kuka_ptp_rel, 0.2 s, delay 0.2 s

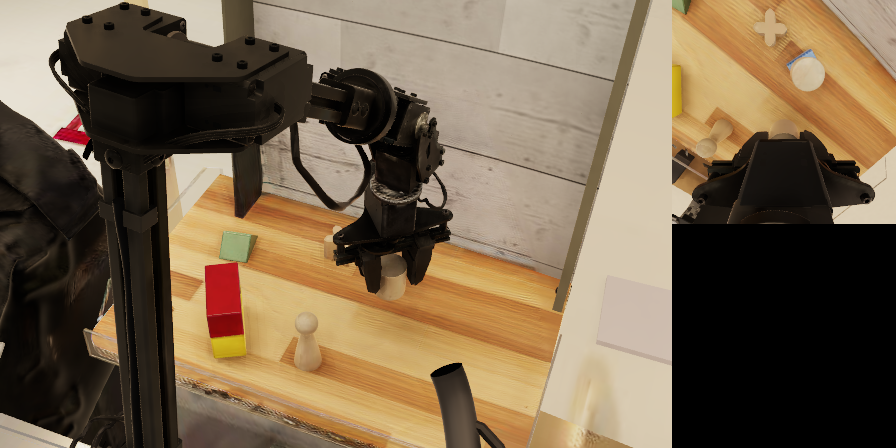R joints -8 11 25 4 53 -49, 300 -50 75, 2 1 -100, 62 -79 0, 28. Camera -179 -181 599, 68 26 -69, 35 -94 0

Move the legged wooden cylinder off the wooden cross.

PTP_REL {A1 0.36, A2 0.95, A3 -0.02, A4 0.11, A5 -1.03, A6 0.22}
GRIP(0.0)
